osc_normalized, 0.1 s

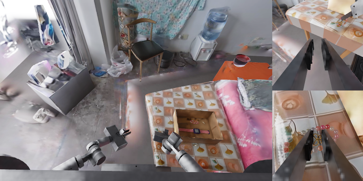R 469 -228 24, 63 -19 -76, -28 -96 0, 15. L 445 60 100, 51 -67 -54, -79 -61 0, 14. Base. Camera 64 0 1046, 64 1 -77, 1 -100 0

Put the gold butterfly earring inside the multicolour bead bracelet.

[0.000, 0.000, 0.000, 0.000, 0.000, 0.000, 0.69, 0.000, 0.000, 0.000, 0.000, 0.000, 0.000, 0.70, 0.000, 0.000, 0.000]
